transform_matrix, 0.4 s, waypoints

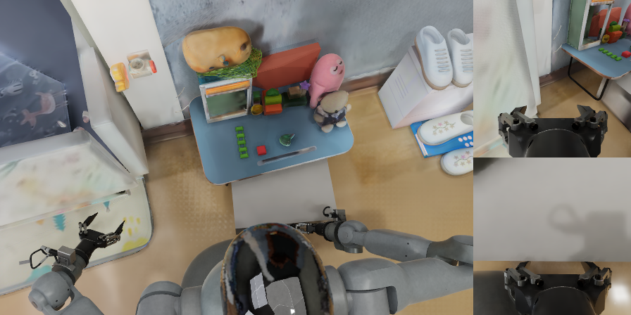R 239 -224 128, 28 40 -87, -1 -90 -43, 96. L 296 455 390, 74 -30 -60, -38 -93 0, 97. Camera 50 41 1545, 34 -2 -94, -10 -99 -1
right matrix: 0.959 -0.014 0.281 0.239 -0.132 -0.905 0.405 -0.224 0.249 -0.426 -0.870 0.128; gripper: 0.096
left matrix: 0.554 -0.378 0.742 0.296 -0.224 -0.926 -0.305 0.455 0.802 0.003 -0.597 0.390; gripper: 0.097

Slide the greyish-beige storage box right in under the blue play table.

right matrix: 0.907 0.030 0.420 0.301 -0.119 -0.938 0.324 -0.234 0.404 -0.344 -0.847 0.130; gripper: 0.097
